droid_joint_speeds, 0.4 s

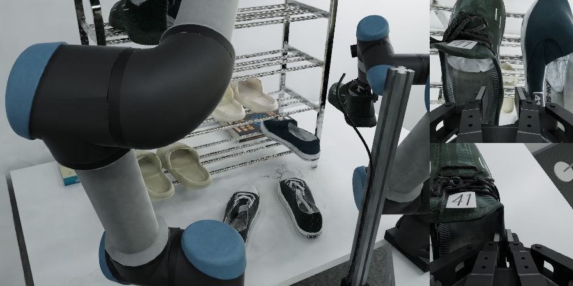R joints -202 -123 139 -134 -108 2, 340 -377 274, 30 -47 -83, -53 -81 26, 5. L joints -216 -111 83 -87 -76 -38, 426 228 591, 47 -5 -88, 6 -99 8, 32. Camera -544 555 787, 79 -37 -49, -42 -91 0

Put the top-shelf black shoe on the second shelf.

[0.00, 0.00, 0.00, 0.00, 0.00, 0.00, 1.00, 0.02, 0.01, 0.06, -0.07, -0.01, 0.02, 0.62]
